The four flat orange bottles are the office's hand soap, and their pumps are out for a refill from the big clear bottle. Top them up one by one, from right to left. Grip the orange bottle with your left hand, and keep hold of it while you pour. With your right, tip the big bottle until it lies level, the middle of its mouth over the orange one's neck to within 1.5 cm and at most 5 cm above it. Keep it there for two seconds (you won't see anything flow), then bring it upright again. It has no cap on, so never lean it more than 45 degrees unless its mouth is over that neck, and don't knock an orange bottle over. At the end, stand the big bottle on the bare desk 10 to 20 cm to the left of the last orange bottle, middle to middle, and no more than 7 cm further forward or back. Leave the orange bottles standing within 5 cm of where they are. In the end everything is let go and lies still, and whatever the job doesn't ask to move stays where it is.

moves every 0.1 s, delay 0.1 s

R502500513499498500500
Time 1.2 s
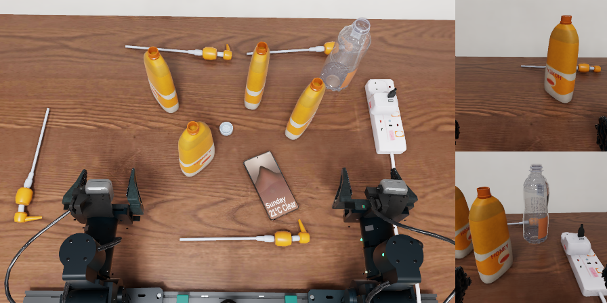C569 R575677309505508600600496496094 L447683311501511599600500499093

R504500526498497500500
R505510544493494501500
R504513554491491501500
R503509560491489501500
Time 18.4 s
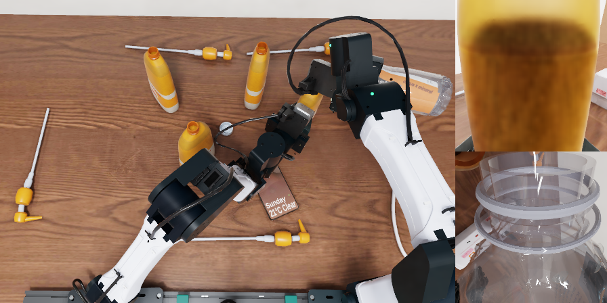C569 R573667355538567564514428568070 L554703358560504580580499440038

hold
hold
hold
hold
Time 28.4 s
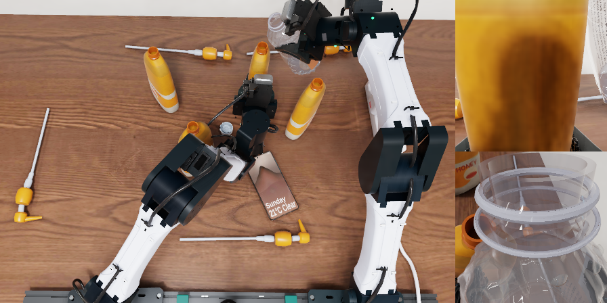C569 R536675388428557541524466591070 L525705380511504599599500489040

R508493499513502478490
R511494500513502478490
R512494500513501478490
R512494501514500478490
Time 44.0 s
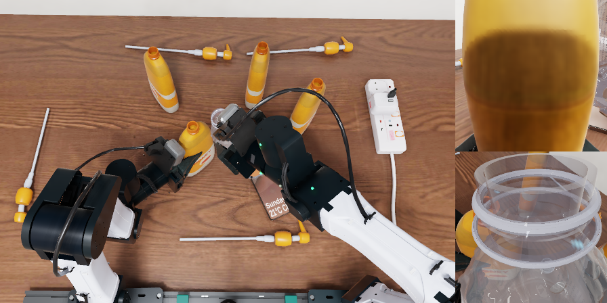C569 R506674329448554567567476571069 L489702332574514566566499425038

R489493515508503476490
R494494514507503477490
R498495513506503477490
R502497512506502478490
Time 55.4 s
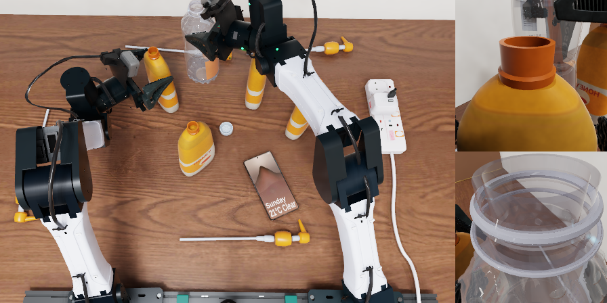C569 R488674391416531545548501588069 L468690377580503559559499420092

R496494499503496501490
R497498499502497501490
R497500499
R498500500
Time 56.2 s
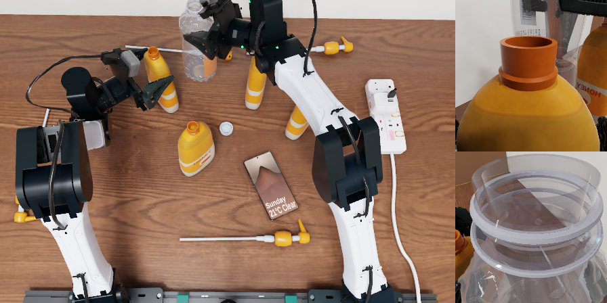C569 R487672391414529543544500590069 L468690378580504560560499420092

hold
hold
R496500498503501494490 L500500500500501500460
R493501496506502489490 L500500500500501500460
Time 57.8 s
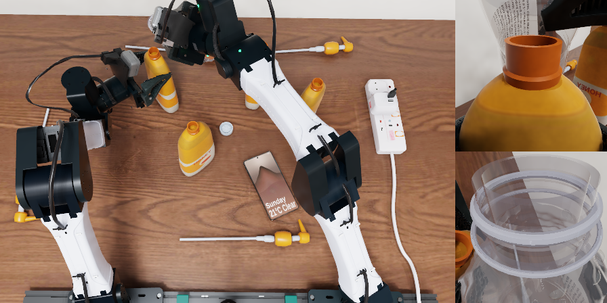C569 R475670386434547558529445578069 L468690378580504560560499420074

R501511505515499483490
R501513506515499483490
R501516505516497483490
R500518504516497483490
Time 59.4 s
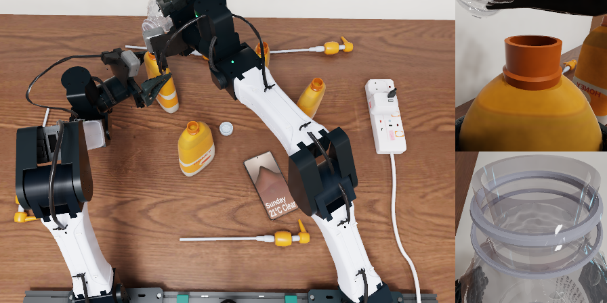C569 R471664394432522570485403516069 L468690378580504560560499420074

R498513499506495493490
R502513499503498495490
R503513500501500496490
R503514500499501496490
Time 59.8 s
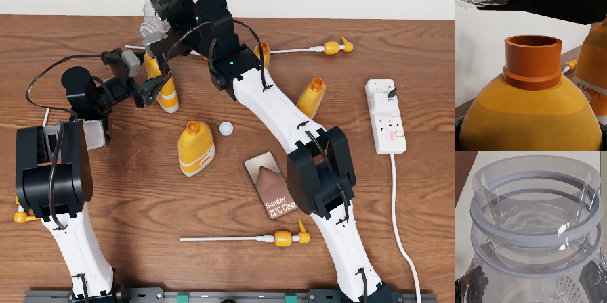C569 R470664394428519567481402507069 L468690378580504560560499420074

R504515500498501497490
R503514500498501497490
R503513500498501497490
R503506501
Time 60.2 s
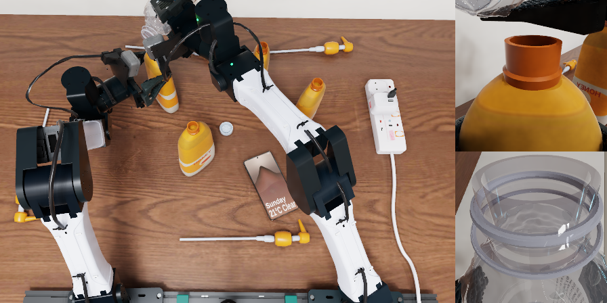C569 R470666393429521567479402508069 L468690378580504560560499420074

R502503501
R502502501
R501502500
hold
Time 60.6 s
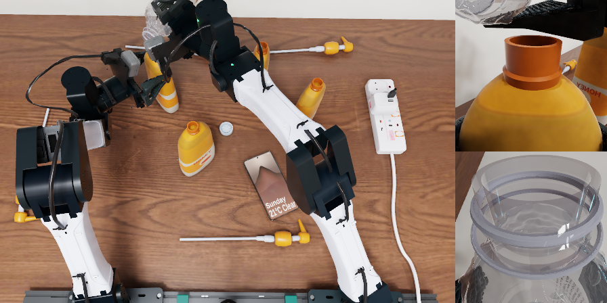C569 R470667393429522567478403508069 L468690378580504560560499420074

hold
R500498500
R500497500
R500497500
R500497500
R500497500
R500497500
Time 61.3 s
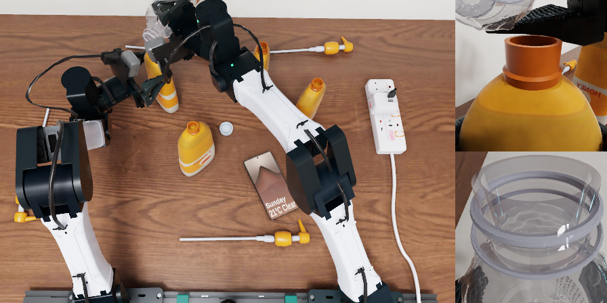C569 R470668393429523567478403509069 L468690378580504560560499420074

R500497500
R500497500
R500497500
R500497500
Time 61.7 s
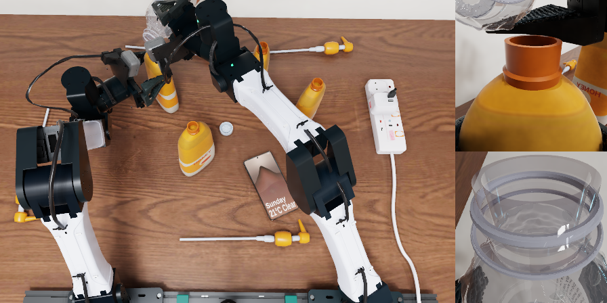C569 R470668393429523567478403509069 L468690378580504560560499420074

R500498500
R500497500
R500498500
R500498500
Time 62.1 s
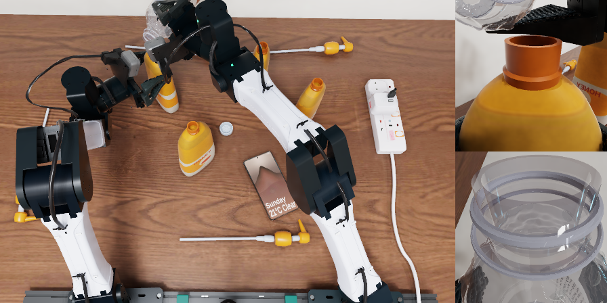C569 R470668393429523567478403509069 L468690378580504560560499420074

R500498500
R500498500
R500498500
R500498500
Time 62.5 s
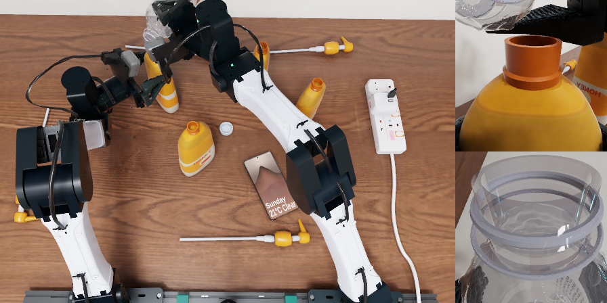C569 R470668393429523567478403509069 L468690378580504560560499420074

R500498500
R500498500
R500498500
R500498500
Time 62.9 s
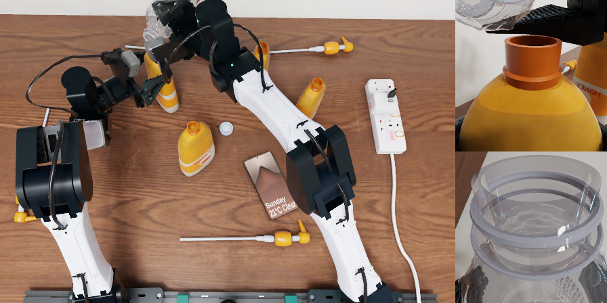C569 R470668393429523567478403509069 L468690378580504560560499420074

R500498500
R504501498496504501490
R508504496491508502490
R509507493485511504490
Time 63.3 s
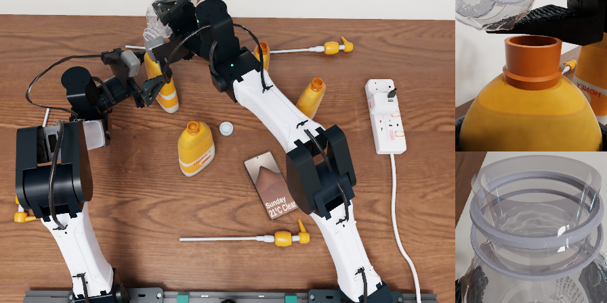C569 R471669394430524568478403511069 L468690378580504560560499420074

R508504491481513507490
R505494489481513510490
R504491489481514511490
R500490487481513512490
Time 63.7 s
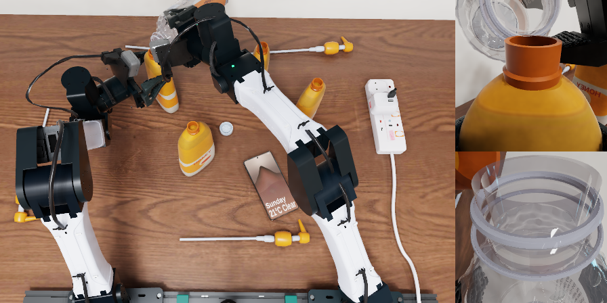C569 R476676393439537570483407533069 L468690378580504560560499420074

R497487487482512514490
R495484487483510515490
R493482487483509516490
R491478486484508516490
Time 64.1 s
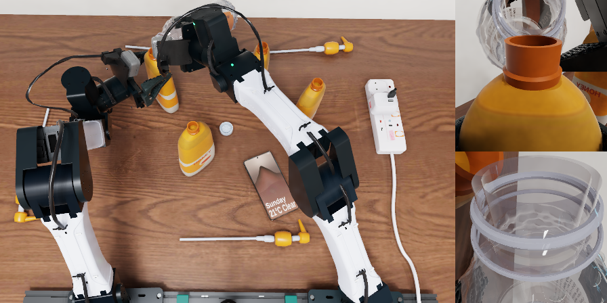C569 R478680391445547569496416554069 L468690378580504560560499420074

R489473487486507517490
R488470488487506518490
R488470488487505518490
R488471488487504518490
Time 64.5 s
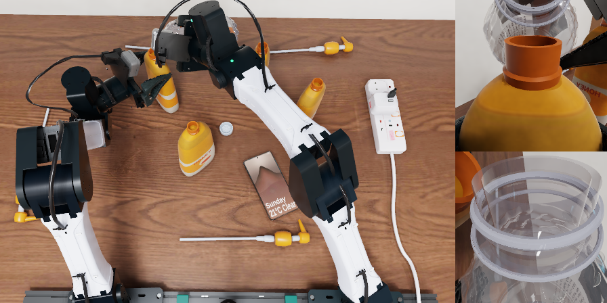C569 R478679389446552566511426567069 L468690378580504560560499420074

R488472488487503518490
R490476490487502518490
R492479491487501519490
R496484494486500520490 L500500501500500500520
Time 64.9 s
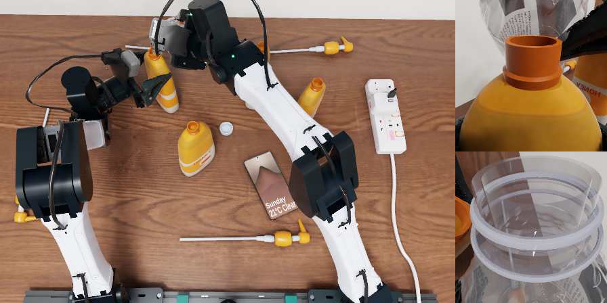C569 R477675387442552563524438574069 L468690378580504560560499420074

R503487498485500520490 L500500500500500500520
R511488502484501522490 L500500500500500500517
R514490504484500523490 L499499502
R513495501482499523490 L495499500500497500500
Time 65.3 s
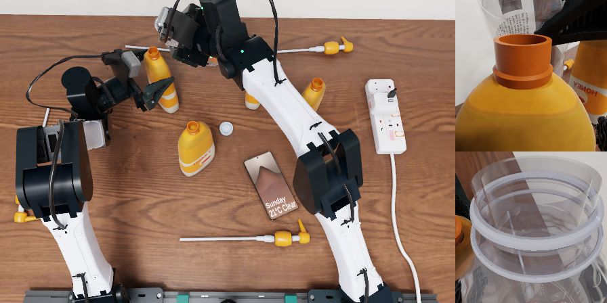C569 R479674389435548559537452580069 L468690377581504558558499419092

R511496496480497523490 L491499497500496500500
R511485481481498524490 L487498493501495500500
R513475467481499524490 L482494491502494500500
R514461450481502524490 L476491488502492500500
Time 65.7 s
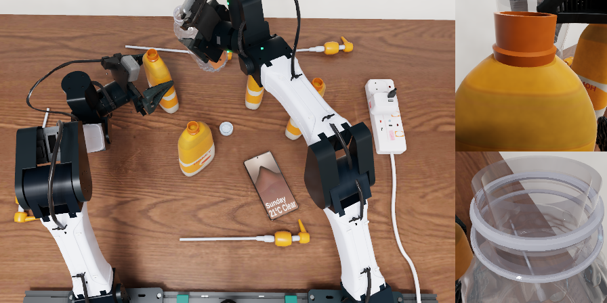C569 R486675390427542554547473584069 L467693375580505560560497420092

R512444443484504524490 L473486485503492501500
R502437437488507518490 L469479482504493501500
R492441436491509512490 L467475481506494502500
R478453440494512507490 L459474473506491504500
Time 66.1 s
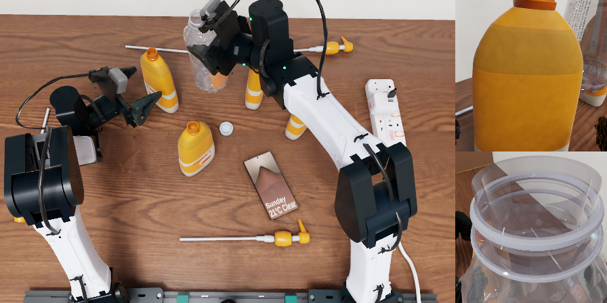C569 R491661375425535556557492582069 L459696370576507565565492425093

R466466441495513505490 L453475466505489506500
R457480453494515503490 L450476460504485508500
R454489465494517503490 L450478459504482510500
R449497483496518503490 L452481458504480511500
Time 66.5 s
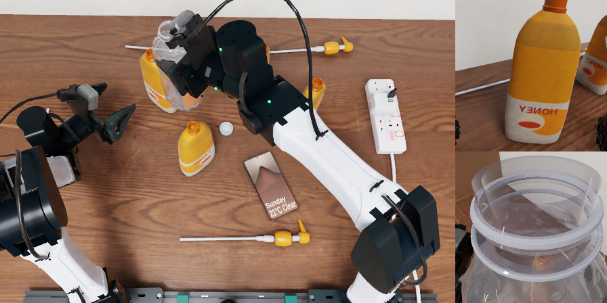C569 R477648355428533561563496577069 L443694357566512574575489435093

R443496497499517504490 L451484459504478511500
R441509512499515504490 L450486459503477511500
R442527519498513502490 L450489458501476510500
R447542525497510500490 L455488461501478510500
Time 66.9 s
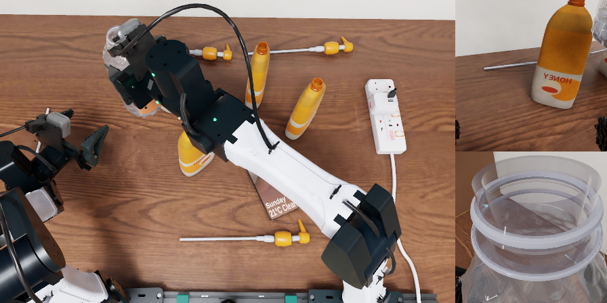C569 R457645352434529569572497570069 L428693342547518586588490454093

R450547527497507500490 L461487465502481510500
R456550526498504501490 L474488480503488510500
R460551525498503502490 L486489491503493509500
R467557520498501502490 L493491498503497507500
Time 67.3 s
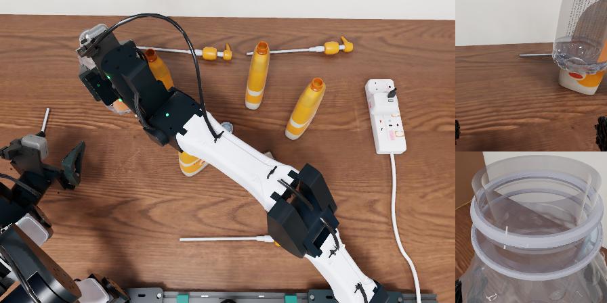C569 R442660362439530573576496565069 L418692331531521593595492470093

R472561516 L494491499503497506500
R481557508 L494491499503497506500
R487549504 L494491499503497505500
R492533499 L495492500502498505500
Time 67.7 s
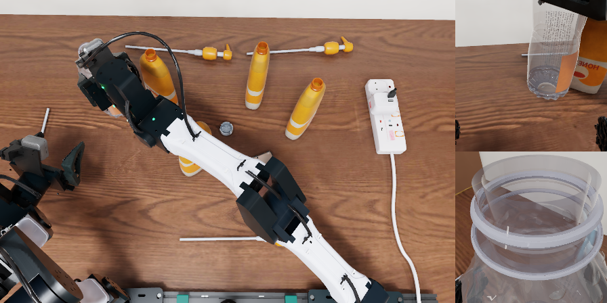C569 R435678368439530573576497565069 L418691331530521593596495471093

R495527497 L497495500502498503500
R496527496496499500490 L498497500
R496527496496499499490
R496525495496499499490
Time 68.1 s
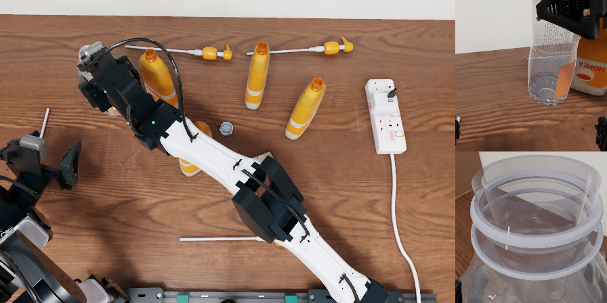C569 R434680368438527574576497565069 L417690331527520594596499473093

R495524494496499499490
R495524494496499499490
R495523495496499499490
R496521496496500499490
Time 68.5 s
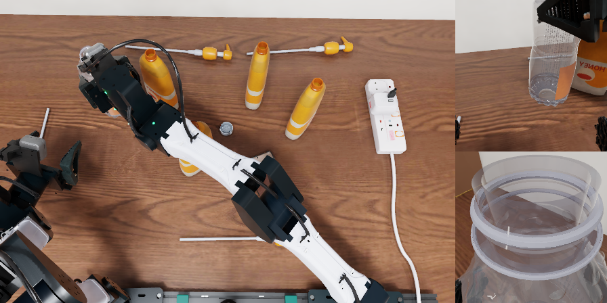C569 R434681368438527574576497565069 L417690331527520594596499473093

R496517496497499499490
R497509496
R497501496
R498497498
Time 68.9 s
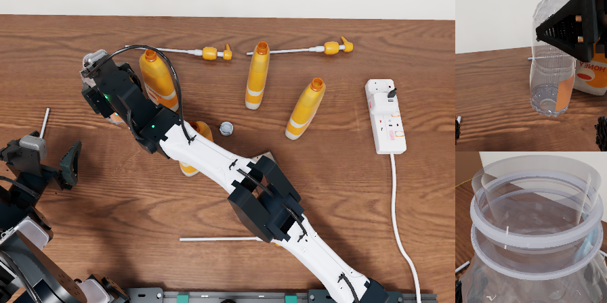C569 R434687368439531573576498565069 L417690331527520594596499473093

R499496499
R500496500
R500496500
R500496500
R500496500
R500496501
R500496500
R500496500
R500497500
R500496500
R501497500500500500525
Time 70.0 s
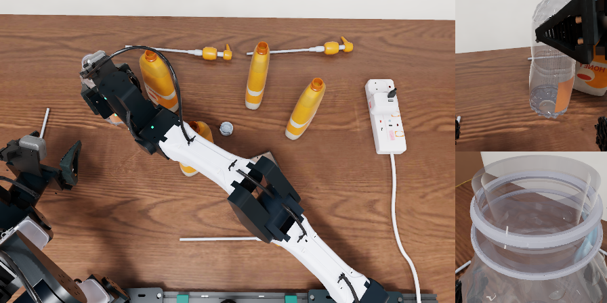C569 R434687367439531573576498565069 L417690331527520594596499473093

R501496499500500500525
R502496499500500500520
R503498498
R512495488
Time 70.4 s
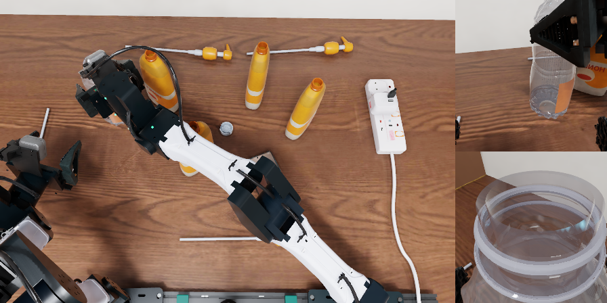C569 R433686368438529573576499565093 L417690331527520594596499473093

R521492477
R528486469
R529481465
R525485470
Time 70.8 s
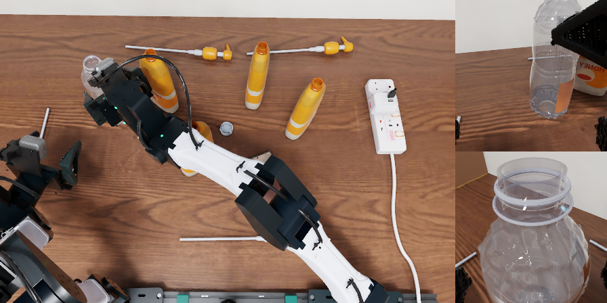C569 R440684361438529572576499566093 L417690331527520594596499473093

R521493477
R514503488498502498500
R509509495498502497500
R506510498498502498500
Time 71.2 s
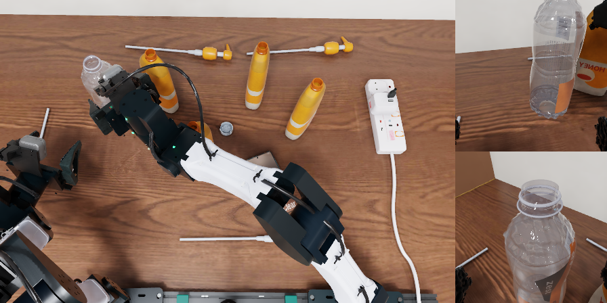C569 R444679354436528572575499567093 L417690331527520594596499473093

R506508499498502498500
R506508499498502498500
R505508499498502498500
R505505499499502498500
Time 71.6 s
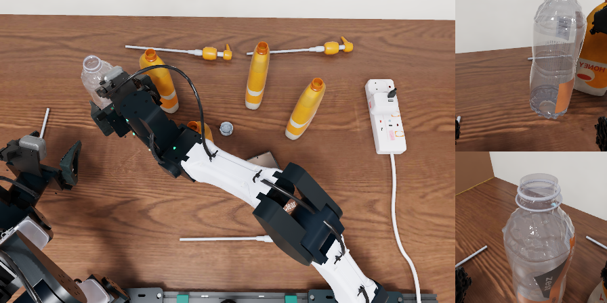C569 R445680354437528572575499566093 L417690331527520594596499473093

R503502499
R502501499
hold
hold
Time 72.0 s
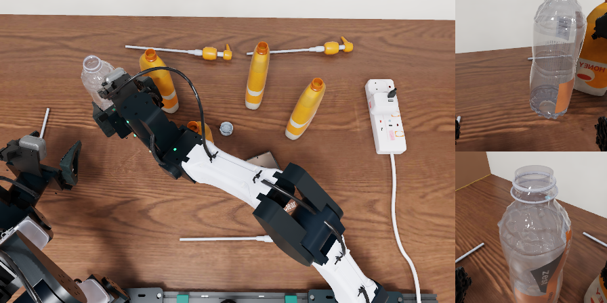C569 R446681354438529573576499565093 L417690331527520594596499473093

hold
hold
hold
hold
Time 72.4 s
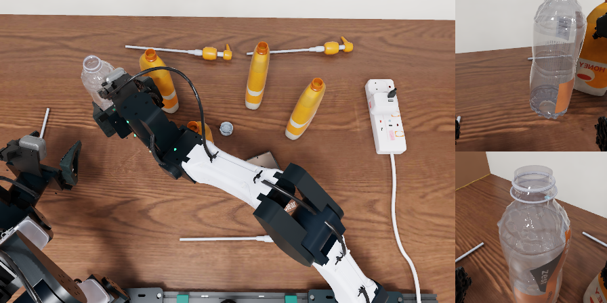C569 R446681353438530573576499565093 L417690331527520594596499473093

hold
hold
hold
hold
